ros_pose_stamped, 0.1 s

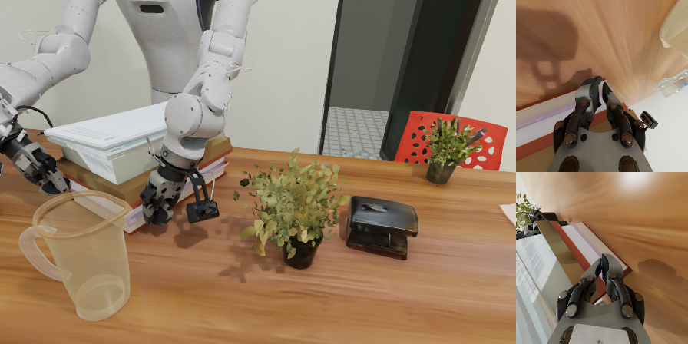R 550 -52 70, 12 73 -67, -7 -67 -74, 0. L 585 168 49, 20 -40 -90, 84 -40 37, 0. Camera 1110 466 498, -86 -12 -50, -16 99 4
right_pose: {position: {x: 0.5501, y: -0.0522, z: 0.0698}, orientation: {x: -0.912, y: 0.055, z: -0.042, w: 0.405}}
right_gripper: {position: 0.0000}
left_pose: {position: {x: 0.5847, y: 0.1684, z: 0.0487}, orientation: {x: 0.835, y: 0.500, z: -0.016, w: 0.228}}
left_gripper: {position: 0.0000}

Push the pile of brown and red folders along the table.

right_pose: {position: {x: 0.5411, y: -0.0544, z: 0.0679}, orientation: {x: -0.912, y: 0.048, z: -0.039, w: 0.405}}
left_pose: {position: {x: 0.5811, y: 0.1567, z: 0.0496}, orientation: {x: 0.841, y: 0.489, z: -0.027, w: 0.231}}
